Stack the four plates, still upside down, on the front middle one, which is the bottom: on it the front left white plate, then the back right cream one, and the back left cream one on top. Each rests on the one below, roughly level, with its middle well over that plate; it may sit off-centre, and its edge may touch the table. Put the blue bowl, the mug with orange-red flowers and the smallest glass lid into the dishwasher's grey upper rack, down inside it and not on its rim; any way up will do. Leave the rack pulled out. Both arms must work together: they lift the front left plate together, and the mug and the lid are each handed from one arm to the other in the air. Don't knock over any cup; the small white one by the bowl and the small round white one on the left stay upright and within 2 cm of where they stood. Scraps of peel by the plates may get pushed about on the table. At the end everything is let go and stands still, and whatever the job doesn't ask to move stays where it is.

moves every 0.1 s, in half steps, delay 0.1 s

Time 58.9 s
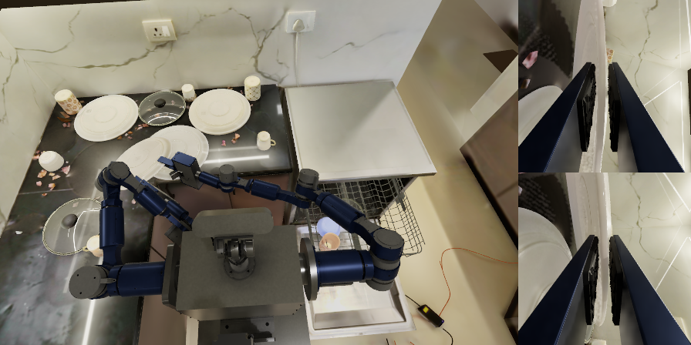C558 R400733411410507544497400509007e538713359 L379736390421511561477403488008e388686364

hold
hold
hold
R500496500502500502500 L502496498502500502492
R502490500502500504500 L502490498502500504492
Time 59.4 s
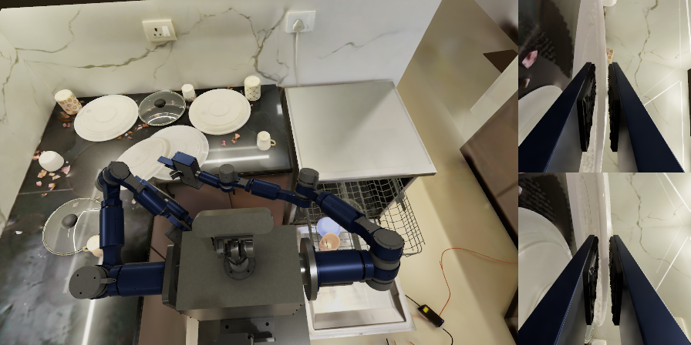C558 R400733411410507544497400509007e538713359 L379736390421510561478403488008e388686364

R506486500502500506500 L504482500502500506492
R506484500503500508500 L504478500503500508492
R506482498503500508500 L506478502503502508492e528478502
R510482501504502506500 L508478502503502508492e532472500
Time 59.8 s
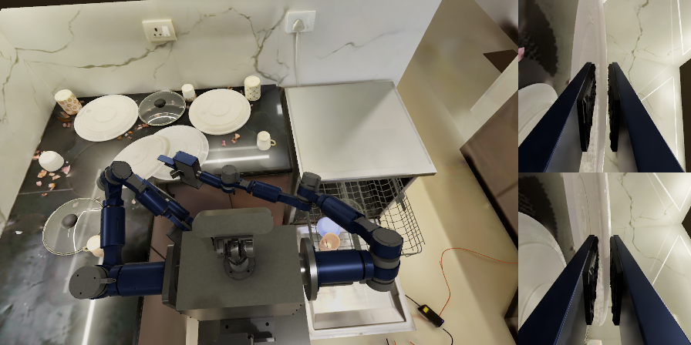C558 R401730411410502544502400508007e540718358 L380732390421506561482403485008e390685365

R512484503502504506500 L508478504501504508492
R512488503502504506500 L508484506502504506492
R539492520502512506500 L530486532500512506492
R566494538500520504500 L551488555500520506492e536466496
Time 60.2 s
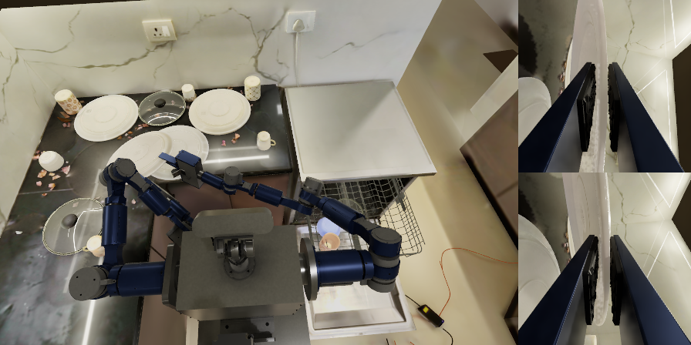C558 R404727412412496547507400506007e543724357 L383728392423501564486402485008e395681365

R577498551500522504500 L560492568498524504492e538464494
R583500557500524502500 L565492574498524504492
R571508549498522500500 L556502568500522502492
R556514540498518500500 L545510555498518500492
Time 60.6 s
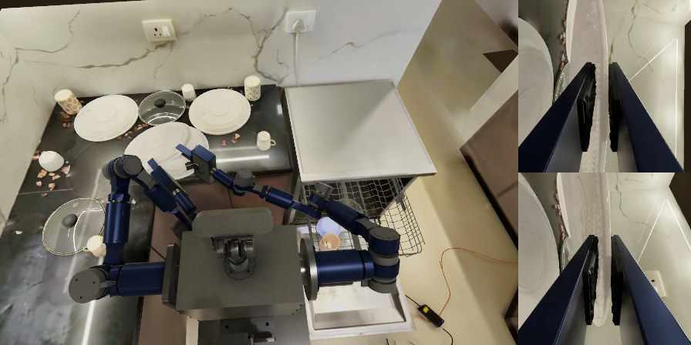C558 R420726423421495561511401506007e551732357 L395727406436500576486402488008e402675364

R536520526498512500500 L530516536498512500492
R521522515498508498500 L517522523498508500492
R508524506498504498500 L505522512496504500492
R500522500498502498500 L500520504496502500492
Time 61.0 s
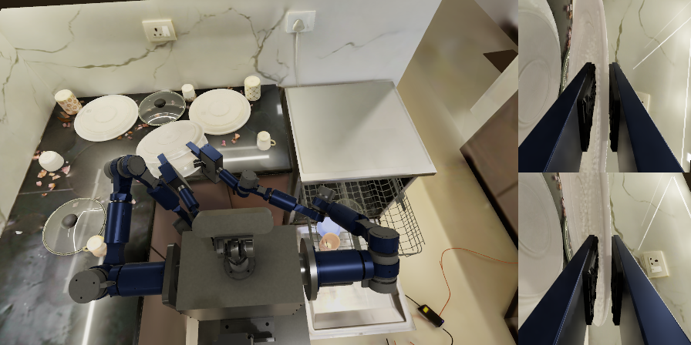C558 R427730428427496568511401507007e554736355 L401731414442502582485402491008e405674364

R498520500 L498520500
R498518500498502498500 L498520500498502498492
R500516500 L498516500
R498512500498500498500 L498512500
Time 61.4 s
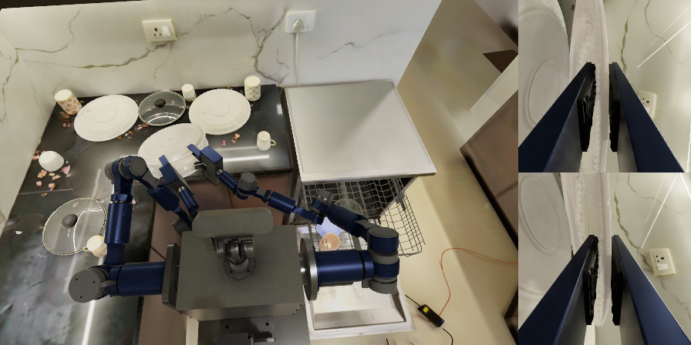C558 R427734428428498569510401508007e553737354 L401735414444503582484402493008e404676364

R498506500 L500508500
hold
hold
hold
